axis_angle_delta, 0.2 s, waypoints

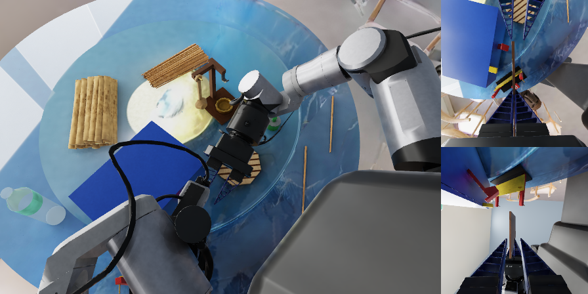R 307 -91 194, -19 93 -31, -97 -24 -10, 29. L 273 30 246, 15 -15 -98, -94 -32 -10, 5. Camera 161 37 825, 31 -34 -89, -74 -67 0

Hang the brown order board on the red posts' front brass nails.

right position: 0.0 0.3 -1.7; rotation: -0.93 -0.23 -0.28 5.4; gripper: 3.7
left position: -0.5 1.0 -0.1; rotation: 0.07 0.15 0.99 16.5; gripper: 0.0
